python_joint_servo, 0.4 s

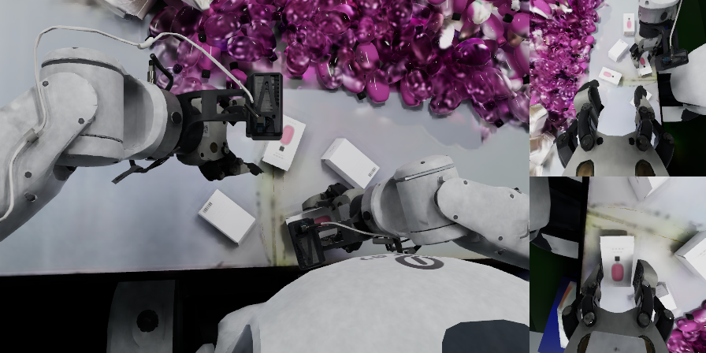R joints -60 -43 20 -123 -58 -35 67, 175 -70 24, -9 33 -94, 96 28 1, 57. L joints 68 -33 -54 -123 36 -44 -40, 275 72 195, 0 -78 -62, -100 0 0, 57. Camera 153 197 857, 11 -21 -97, -2 -98 21
right.servo_j([-1.054, -0.742, 0.356, -2.154, -1.012, -0.611, 1.171])
right.gripper.move(0.057)
left.servo_j([1.183, -0.583, -0.938, -2.154, 0.633, -0.765, -0.694])
left.gripper.move(0.057)

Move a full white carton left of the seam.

right.servo_j([-1.062, -0.748, 0.351, -2.134, -1.030, -0.615, 1.153])
right.gripper.move(0.049)
left.gripper.move(0.056)
